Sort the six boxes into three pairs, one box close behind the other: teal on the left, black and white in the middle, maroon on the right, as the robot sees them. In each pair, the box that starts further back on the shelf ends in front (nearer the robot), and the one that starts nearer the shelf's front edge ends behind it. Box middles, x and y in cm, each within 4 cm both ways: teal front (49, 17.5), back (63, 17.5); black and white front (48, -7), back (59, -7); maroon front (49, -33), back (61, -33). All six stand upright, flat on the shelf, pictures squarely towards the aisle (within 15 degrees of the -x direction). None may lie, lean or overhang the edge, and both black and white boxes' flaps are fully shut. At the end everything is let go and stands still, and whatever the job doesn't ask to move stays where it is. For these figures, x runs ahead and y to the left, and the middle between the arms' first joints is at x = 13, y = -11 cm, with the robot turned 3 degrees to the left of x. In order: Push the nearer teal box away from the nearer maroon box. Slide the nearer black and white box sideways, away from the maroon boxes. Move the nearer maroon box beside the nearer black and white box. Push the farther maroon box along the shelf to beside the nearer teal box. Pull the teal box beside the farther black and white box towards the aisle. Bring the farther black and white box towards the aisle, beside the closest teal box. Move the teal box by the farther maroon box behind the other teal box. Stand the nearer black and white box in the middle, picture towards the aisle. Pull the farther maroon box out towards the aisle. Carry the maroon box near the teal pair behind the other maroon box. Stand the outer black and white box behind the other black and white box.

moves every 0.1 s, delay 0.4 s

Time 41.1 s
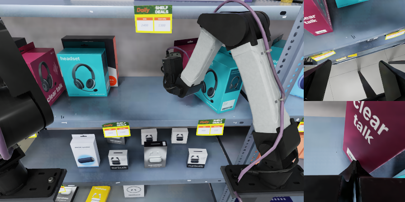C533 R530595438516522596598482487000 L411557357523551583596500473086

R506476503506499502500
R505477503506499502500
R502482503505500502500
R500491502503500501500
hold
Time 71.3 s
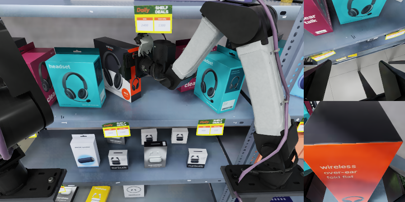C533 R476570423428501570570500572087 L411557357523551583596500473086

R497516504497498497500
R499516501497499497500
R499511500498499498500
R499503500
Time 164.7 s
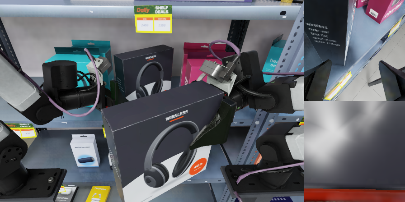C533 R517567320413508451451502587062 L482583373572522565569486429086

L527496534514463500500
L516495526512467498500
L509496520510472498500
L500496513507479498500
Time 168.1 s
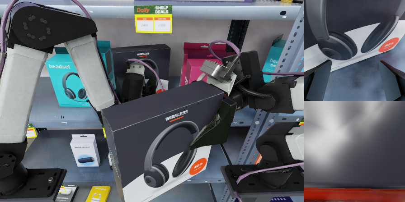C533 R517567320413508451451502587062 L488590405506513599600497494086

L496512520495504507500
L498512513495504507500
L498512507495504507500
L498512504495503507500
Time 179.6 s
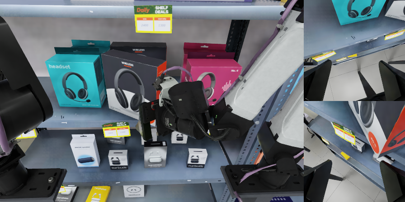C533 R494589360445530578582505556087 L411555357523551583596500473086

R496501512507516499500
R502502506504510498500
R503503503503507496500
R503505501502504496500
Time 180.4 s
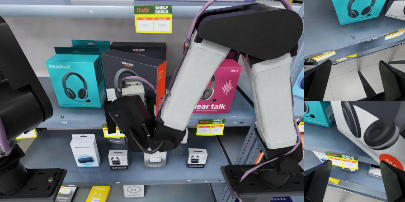C533 R481590369474515595597502526087 L411555357523551583596500473086

R503506498500501495500
R502505498500500496500
R501503499
R500502500
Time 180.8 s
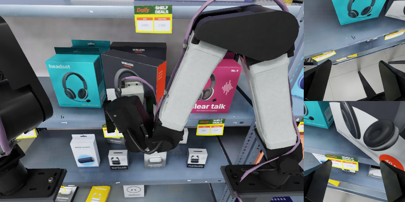C533 R481590370476514596597501524087 L411555357523551583596500473086

hold
hold
hold
R501500505
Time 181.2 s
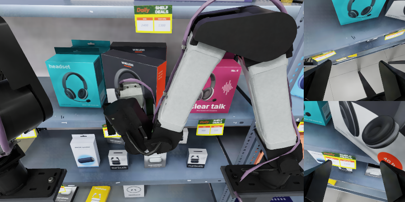C533 R482591369477515596597497524087 L411555357523551583596500473086

R502500510
R505500517
R506500521500500501500
R511500528500504501500
R515501530500507501500
R518502535499509501500
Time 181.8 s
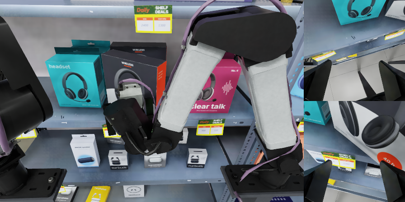C533 R482591370478515596597496523087 L411555357523551583596500473086

R519501540500512501500
R518500545500514501500
R517501545499514500500
R516501541499510500500
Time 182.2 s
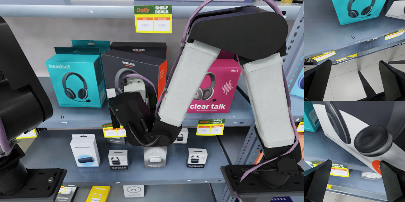C533 R486591378485515598599497516087 L411555357523551583596500473086

R515502537499507500500
R510503527
R504503519
R499501511
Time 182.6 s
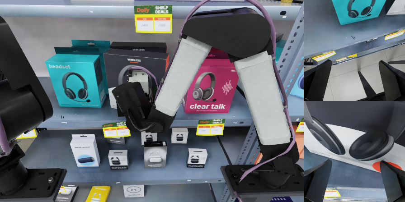C533 R490591392498515599600498502087 L411555357523551583596500473086

R498501507
R498500506
R498500506
R498500506
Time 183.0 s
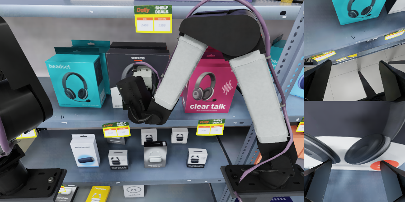C533 R493591398504515599600497497087 L411555357523551583596500473086

R498500506
R498500505
R498499503
R498499502
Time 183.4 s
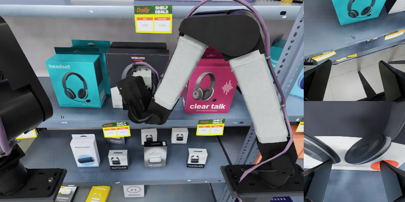C533 R493592398503515599600496497087 L411555357523551583596500473086

R498498501
R498498500
hold
hold
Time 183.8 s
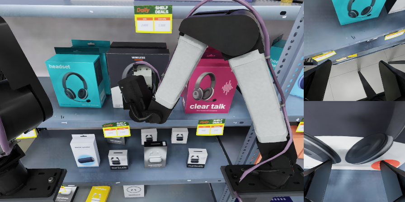C533 R493592399502516599600496499087 L411555357523551583596500473086

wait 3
R500501494499499497500
R501503489497497493500
R503503480492490485500
R506502473486484477500
R521499463479474468500
R536497457474467463500
R552501450469461461500
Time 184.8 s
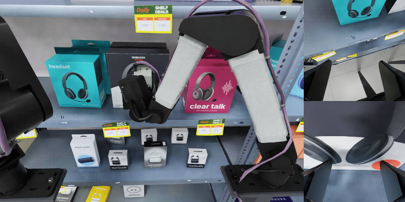C533 R493593399500517598600495501087 L411555357523551583596500473086

R561507446465458461500
R572508444464458467500
R577507439463457473500
R582504438465461482500
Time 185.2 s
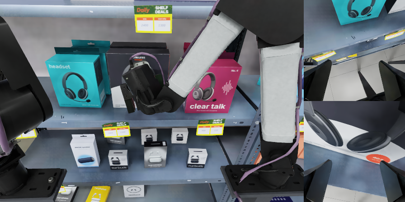C533 R497587390479538590592476531087 L411555357523551583596500473086

R581500439467465489500
R580499443472475497500
R577496446475482503500
R567490451481491509500
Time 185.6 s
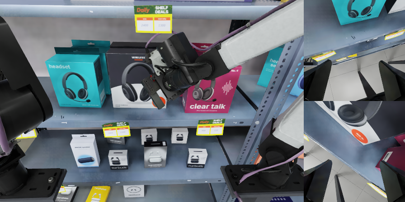C533 R517578381461564566571475566087 L411555357523551583596500473086

R557484456487496513500
R546478460494502515500
R540477463499506516500
R535477466503510515500
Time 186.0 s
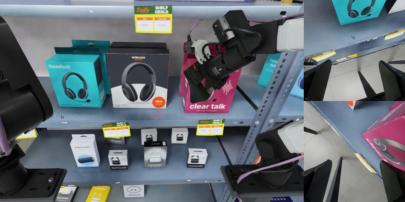C533 R546572375455573551567491573087 L411555357523551583596500473086

R531477469506514514500
R527478472508517511500
R524478475510519509500
R514482479509516507500
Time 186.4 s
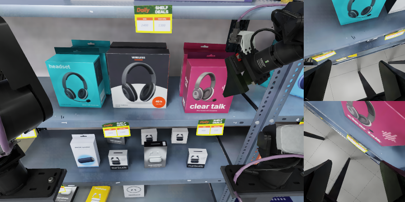C533 R568564370457566561581500558087 L411555357523551583596500473086

R506486483508512506500
R494491488506505506500
R490494491504502506500
R485496493502499505500
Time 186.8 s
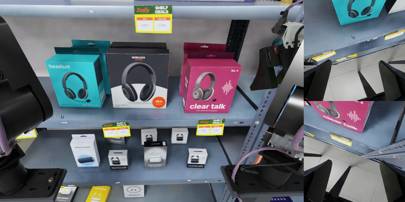C533 R585557365477556579596498529087 L411555357523551583596500473086

R483497494501497505500
R483498495501497505500
R483499495501497505500
R483500495500498505500
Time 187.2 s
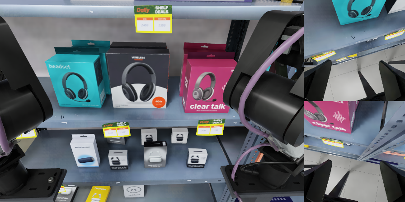C533 R588555363483552584598497522087 L411555357523551583596500473086

R483500495500498505500
R485500496500498505500
R489501497499499505500
R493502498499499504500
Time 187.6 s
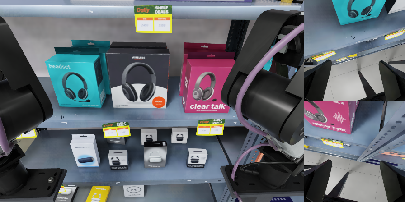C533 R588554363482551584597497523087 L411555357523551583596500473086

R496501499
R498501499
hold
hold
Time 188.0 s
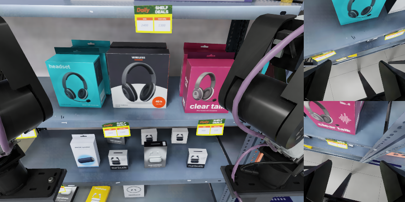C533 R585554362480551584597500523087 L411555357523551583596500473086

hold
hold
hold
hold
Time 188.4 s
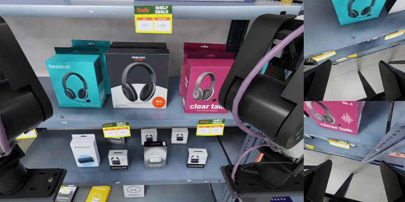C533 R584554362479551584597501524087 L411555357523551583596500473086

hold
hold
hold
hold
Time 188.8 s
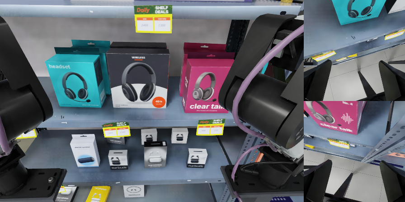C533 R584554362479551584597501524087 L411555357523551583596500473086

hold
hold
hold
hold
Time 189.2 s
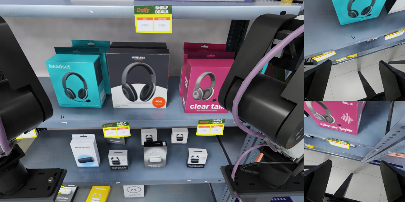C533 R584554362479551584597501524087 L411555357523551583596500473086

done
